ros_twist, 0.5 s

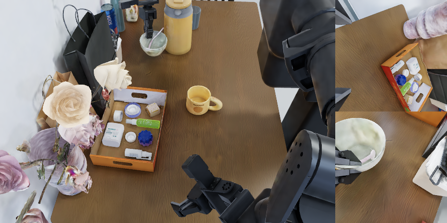R 449 -410 100, -2 35 -94, 49 -81 -31, 7. L 263 359 151, 58 -40 -71, -57 -82 0, 106. Camera 275 698 950, 5 -61 -79, -100 -7 -1

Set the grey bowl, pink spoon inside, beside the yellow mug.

right_twist: {linear: {x: -0.038, y: 0.133, z: 0.047}, angular: {x: -0.01, y: 0.01, z: 0.06}}
right_gripper: {position: 0.000}
left_twist: {linear: {x: 0.000, y: 0.000, z: 0.000}, angular: {x: 0.00, y: 0.00, z: 0.00}}
left_gripper: {position: 0.105}
